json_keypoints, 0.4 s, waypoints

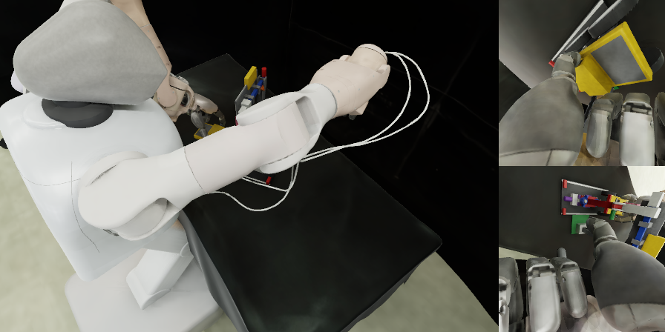R 566 -163 271, -49 13 -86, -87 -9 48, 57, tips -53 -64 202, -50 -132 201, -22 -78 97, -3 -80 91, 16 -85 80. L 355 118 109, -4 -27 -96, 89 44 -16, 64, tips -52 61 199, -51 139 199, -25 78 97, -3 80 93, 15 86 83. Camera -18 -594 950, 36 49 -79, 80 -61 -1
{"right": {"points": [624.0, -178.9, 374.8, 599.1, -160.0, 252.7, 532.0, -166.6, 289.6], "thumb": [-53.0, -63.9, 201.6], "index": [-49.5, -131.7, 200.9], "middle": [-21.8, -78.3, 97.3], "ring": [-2.6, -79.6, 90.7], "little": [15.7, -85.5, 80.2]}, "left": {"points": [359.8, 150.2, 224.8, 392.3, 136.1, 102.7, 317.8, 99.4, 116.1], "thumb": [-52.0, 61.2, 198.6], "index": [-51.4, 139.2, 199.0], "middle": [-24.6, 78.4, 97.5], "ring": [-2.9, 80.1, 93.4], "little": [15.0, 85.5, 82.9]}}

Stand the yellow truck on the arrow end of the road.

{"right": {"points": [623.9, -179.1, 374.6, 600.1, -160.0, 251.9, 530.8, -166.7, 290.0], "index": [-49.3, -131.3, 200.8]}, "left": {"points": [361.5, 142.5, 223.9, 387.1, 124.3, 103.5, 329.7, 93.8, 113.9], "index": [-51.4, 139.1, 199.0], "middle": [-24.7, 78.4, 97.4]}}
